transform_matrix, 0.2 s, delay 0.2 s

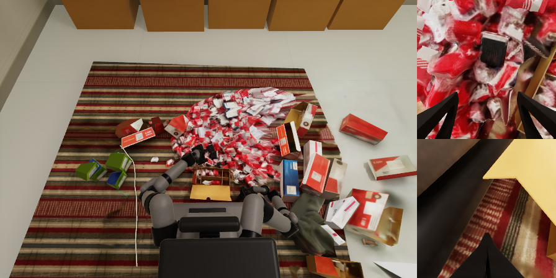R 230 -177 62, -33 82 -48, 93 37 -1, 0. L 508 20 129, 35 -38 -86, -91 -34 -22, 70. Camera -92 9 1460, 47 -1 -88, -1 -100 1
right matrix: -0.171 0.929 -0.328 0.230 0.444 0.370 0.816 -0.177 0.879 -0.006 -0.476 0.062; gripper: 0.000
left matrix: 0.208 -0.914 0.347 0.508 -0.858 -0.341 -0.384 0.020 0.470 -0.218 -0.856 0.129; gripper: 0.070

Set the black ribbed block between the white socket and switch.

right matrix: -0.171 0.929 -0.329 0.230 0.445 0.370 0.816 -0.177 0.879 -0.006 -0.476 0.062
left matrix: 0.150 -0.924 0.352 0.527 -0.847 -0.303 -0.437 -0.029 0.511 -0.233 -0.828 0.111
